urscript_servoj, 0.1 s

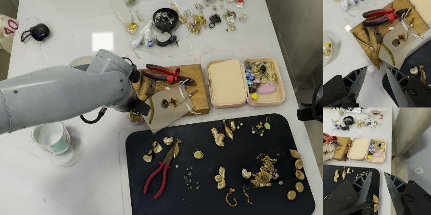R joints -75 6 45 -109 95 24 -9, 406 -394 134, 56 7 -83, 12 -99 -1, 28. L joints 6 -63 23 -84 -121 43 33, 468 50 61, 22 -11 -97, -55 -83 -3, 44. Camera 99 -6 830, 43 -4 -90, -8 -100 0
servoj([-1.3144, 0.1022, 0.7856, -1.9079, 1.6631, 0.4260, -0.1635]) # right
rq_move(169) # right
servoj([0.1012, -1.1028, 0.4004, -1.4623, -2.1167, 0.7574, 0.5693]) # left
rq_move(120) # left

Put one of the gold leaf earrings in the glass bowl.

servoj([0.0994, -1.1525, 0.4010, -1.5111, -2.1721, 0.7557, 0.6440]) # left
rq_move(116) # left
